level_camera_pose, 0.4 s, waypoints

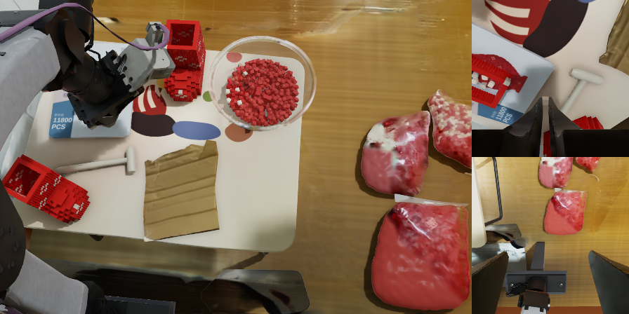R 287 413 200, 4 88 47, 100 -1 -8, 87. L -234 669 287, 21 97 10, 49 -2 -87, 6. Camera 737, -4 95 31, 100 4 0
R572603300504588547600499492087 L441667322521597510549498413006

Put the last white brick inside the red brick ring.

R572603300504588547600499493087 L429671340521597513554499416001
